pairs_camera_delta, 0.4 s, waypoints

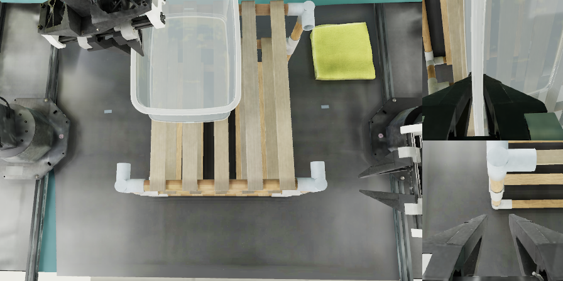R 241 67 508, -63 15 77, 0 -98 19, 18. L -107 -132 464, 30 21 93, 95 -8 -29, 4. Camera 811, -2 -20 -98

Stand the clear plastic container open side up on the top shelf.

R: position x=+0 y=+0 z=+0 rotation rx=-0.1 ry=+0.0 rz=+0.0 grip=-1 | L: position x=+37 y=+20 z=-4 rotation rx=+0.8 ry=+0.7 rz=+0.7 grip=-4
